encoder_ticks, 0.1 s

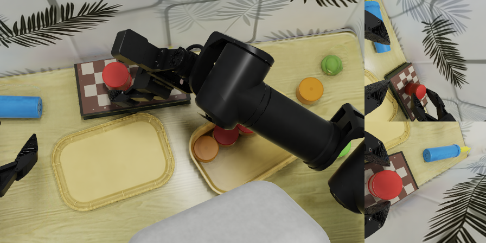R joints -36 -13 50 -101 -18 66 22, 466 111 106, 29 60 -75, 90 -44 0, 65. L joints 35 26 32 -147 21 55 -35, 364 297 196, 71 -39 -58, -48 -88 0, 65. Camera 147 24 1119, 20 -3 -98, -16 -99 0
1636,1895,2614,902,1849,2795,2299,65,2444,2341,2410,380,2285,2673,1650,65

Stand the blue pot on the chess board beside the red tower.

1633,1892,2616,902,1847,2795,2296,66,2444,2341,2410,380,2285,2673,1650,66
